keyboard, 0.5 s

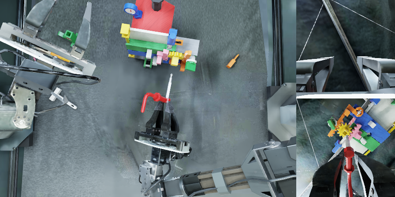R 38 560 26, 17 2 99, -76 63 12, 17. L -128 344 189, 49 -23 84, 82 44 -36, 39. Camera 719, -1 100 8, 100 1 0

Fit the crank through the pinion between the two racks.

R> d2 f1 w9 x17 L> d25 f56 w100 k12 e14 j20 z10
